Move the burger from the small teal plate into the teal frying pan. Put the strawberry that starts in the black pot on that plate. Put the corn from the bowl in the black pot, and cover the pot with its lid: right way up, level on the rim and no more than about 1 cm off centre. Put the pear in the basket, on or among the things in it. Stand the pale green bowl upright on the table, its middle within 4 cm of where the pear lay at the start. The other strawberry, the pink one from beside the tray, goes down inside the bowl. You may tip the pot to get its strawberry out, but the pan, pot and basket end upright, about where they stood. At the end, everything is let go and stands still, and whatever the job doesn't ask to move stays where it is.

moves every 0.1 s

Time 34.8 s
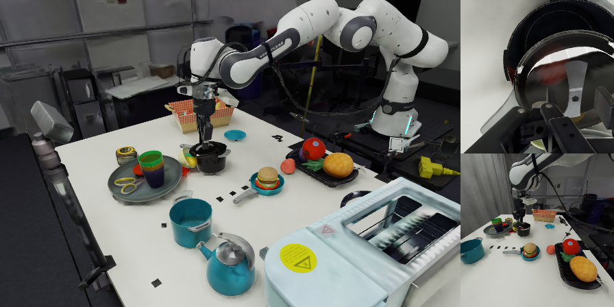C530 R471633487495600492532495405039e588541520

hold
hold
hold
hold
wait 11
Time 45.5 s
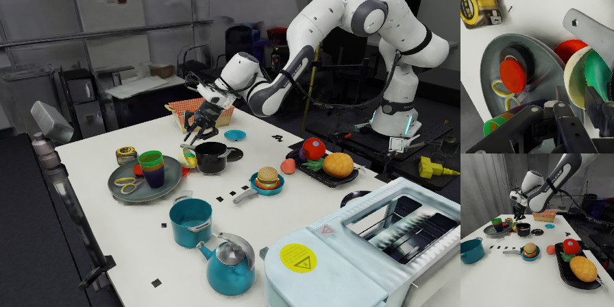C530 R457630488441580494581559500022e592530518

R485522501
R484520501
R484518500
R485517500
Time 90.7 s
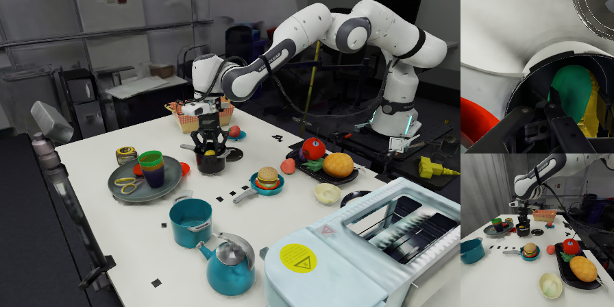C530 R477647491503600493599497490037e586544524

R501491501500500500512
R501484501500500500506
R501469502
R501456504
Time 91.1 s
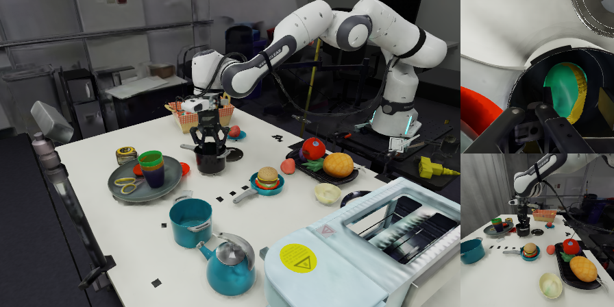C530 R476642491502600493599497490047e586542524

R502452507
R504452511
R507466513500503500500
R509480513500505500500
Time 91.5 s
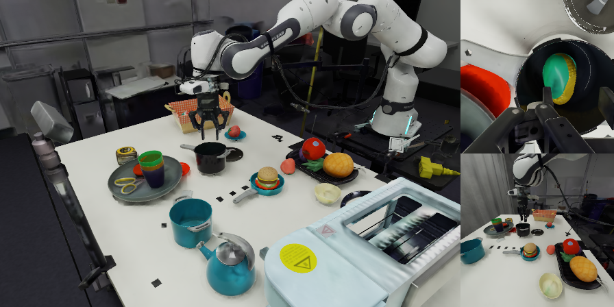C530 R477628493502600493599497489047e589534525

R512492516499512500500
R514498519499518501500
R518504526498526503500
R524507532497532504500
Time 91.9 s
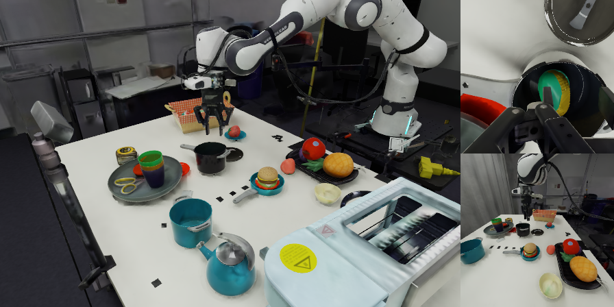C530 R480628499501600494596497471047e592526526

R527508532497533504500
R528508530497532504500
R523505522497526504500
R518503514498521504500
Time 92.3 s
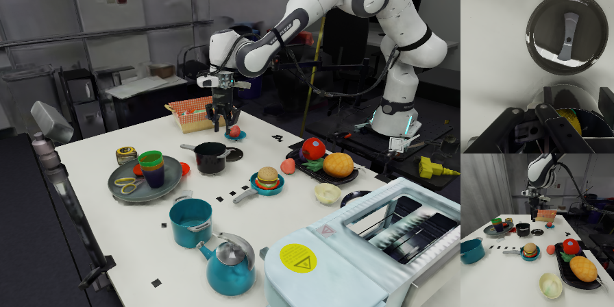C530 R487631509497600493583498445047e597517528

R516505514498513503500
R515507516498508503500
R513509517498504503500
R511510517499503503500
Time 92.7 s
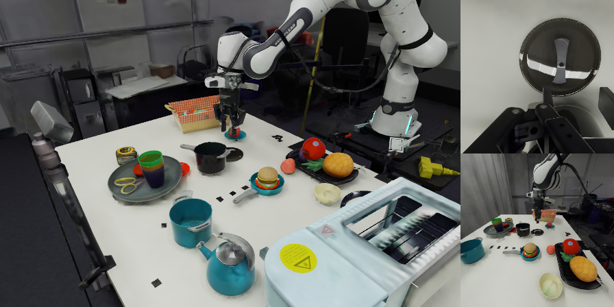C530 R493634514497600494578498438047e599513529

R505506510498501504500
R500502504498500504500
R496498500498499504500
R494497499498499504500
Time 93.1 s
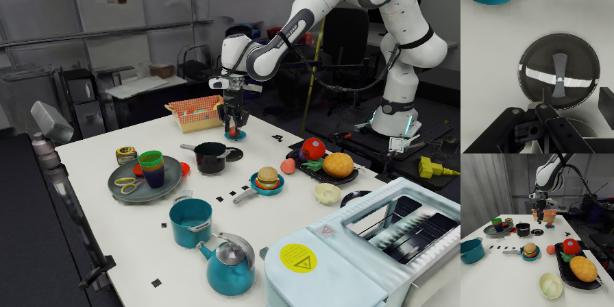C530 R496635516497600494577499436047e600511530

R492497498498499503500
R492498498498499503500
R493499499498499503500
R495499499
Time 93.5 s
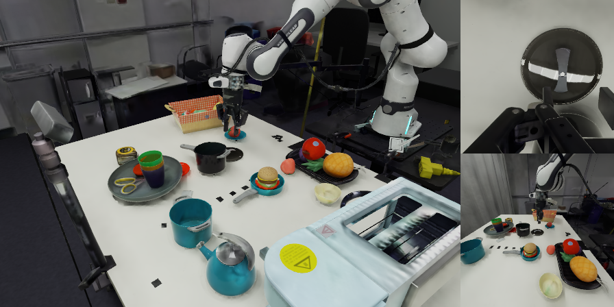C530 R494635516494600493577500437047e601511530

R497500500
hold
hold
hold
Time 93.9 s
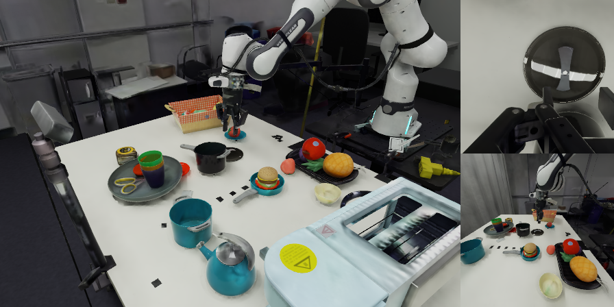C530 R494635516493599492578500437047e601511530

hold
hold
hold
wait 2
R500506500500500500493
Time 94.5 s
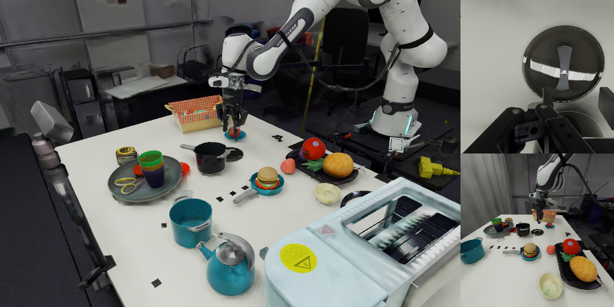C530 R494635516493599492578500437045e600511530

R499512499500500500493
R498525498
R497536497
R495542497
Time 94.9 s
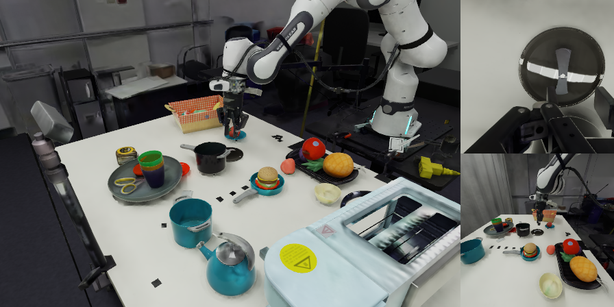C530 R495639515493599491578500437039e599513530

R494543498
R492538498
R491531498
R489525497
